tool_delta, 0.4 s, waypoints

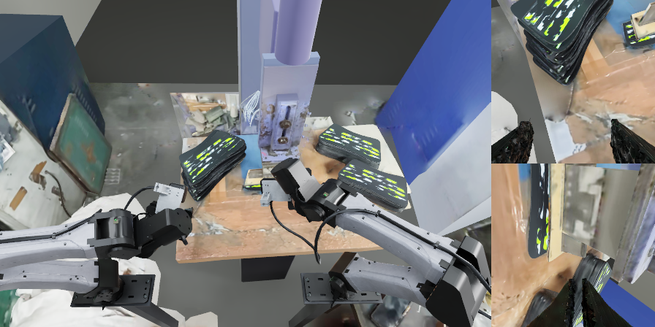R 140 695 427, 2 69 73, -12 -72 68, 8. L -169 704 342, 19 65 74, 96 1 -27, 58. Camera 853, 0 82 57, 100 0 0

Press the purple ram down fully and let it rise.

R491564493512537481492 L500500500500499500499
